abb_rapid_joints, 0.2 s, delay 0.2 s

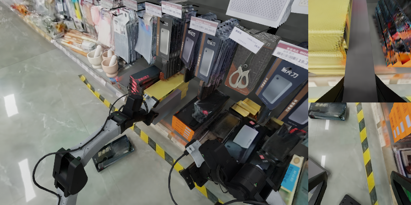R joints 36 47 70 -75 1 1, 160 -202 271, 52 34 -78, 55 -83 0, 98. L joints -37 122 113 -26 10 7, 464 -86 226, 53 -64 -55, -77 -64 -1, 31. Camera -77 -56 886, 68 -4 -73, -8 -100 -2
T_ROB_R: MoveAbsJ [35.6,47.0,70.3,-74.7,1.3,1.1], vmax, fine, tool0;
T_ROB_R: g_MoveTo 98.2;
T_ROB_L: MoveAbsJ [-37.5,122.1,113.5,-25.6,10.2,7.4], vmax, fine, tool0;
T_ROB_L: g_MoveTo 30.8;

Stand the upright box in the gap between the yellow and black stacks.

T_ROB_L: MoveAbsJ [-37.5,124.5,114.5,-28.5,8.5,7.1], vmax, fine, tool0;
T_ROB_L: g_MoveTo 0.0;
